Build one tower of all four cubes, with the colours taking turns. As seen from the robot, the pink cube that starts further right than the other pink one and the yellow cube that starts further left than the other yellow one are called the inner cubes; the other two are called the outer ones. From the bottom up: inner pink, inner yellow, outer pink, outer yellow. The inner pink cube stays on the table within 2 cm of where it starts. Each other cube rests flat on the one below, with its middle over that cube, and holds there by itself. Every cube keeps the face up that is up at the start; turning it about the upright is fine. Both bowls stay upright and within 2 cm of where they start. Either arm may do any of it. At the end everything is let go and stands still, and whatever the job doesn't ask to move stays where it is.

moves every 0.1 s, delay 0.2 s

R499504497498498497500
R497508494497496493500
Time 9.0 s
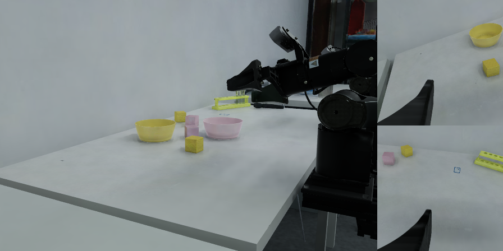C511 R599524559419538545545491589100 L527518431418528550557530576100

R494508489495492488500
R492506486494489484500
R486497484494486484500
R483492483494485484500
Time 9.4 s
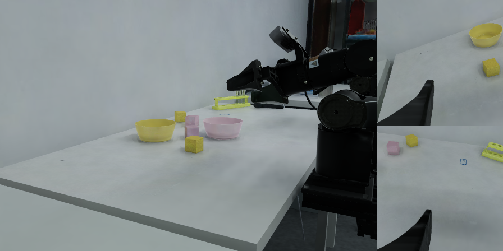C511 R598527557421547539539491591100 L527518431418528550557530576100

R477486483495484485500
R472483483496483485500
R467482483497483486500
R465482483497483488500
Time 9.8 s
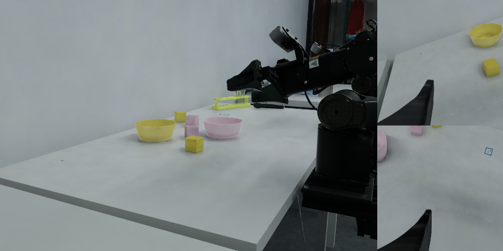C511 R592525551426564522522492597100 L527518431418528550557530576100

R463483484497484489500
R462484484498484491500
R461486483498485492500
R461488483499485493500
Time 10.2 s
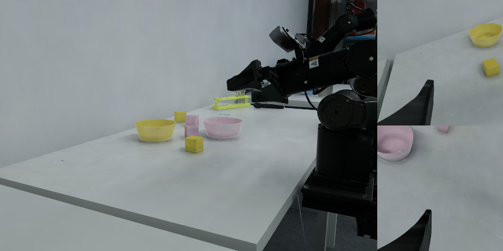C511 R581520546433574506502494600100 L527518431418528550557530576100

R461490482499486494494
R461492481499487495494
R461493480499487495492
R461495480499488495495
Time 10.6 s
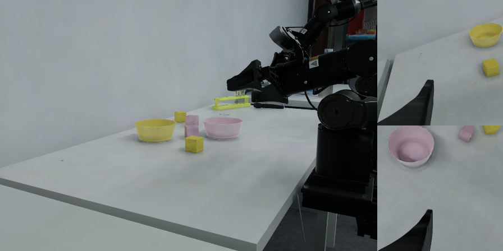C511 R569516540439579495486495599096 L527518431418528550557530576100

R461496479499488496494
R461498478499488497500
R462499476500488497494
R463500475500488497500
